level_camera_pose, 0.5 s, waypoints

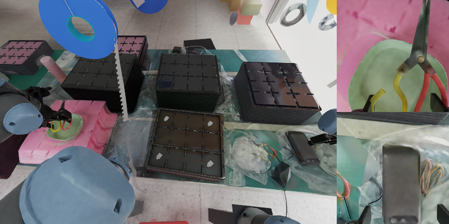R 647 631 220, 0 100 8, 100 0 3, 87. L -522 561 306, -5 99 14, 94 0 35, 76. Camera 750, -4 84 54, 100 4 0
R662658305500600508600500503087 L370640326495599514594500535076

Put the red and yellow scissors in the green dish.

R662658305500600508600500503088 L367641326494599515594500534046
